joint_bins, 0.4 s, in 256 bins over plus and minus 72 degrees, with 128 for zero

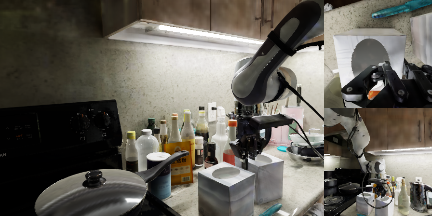R joints -18 9 6 -130 -4 139 4, 519 -122 113, -2 -3 -100, 23 97 -3, 26. Camera 140 489 396, 81 -57 -13, -58 -82 -3

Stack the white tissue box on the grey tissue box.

128 115 129 129 130 115 123 75
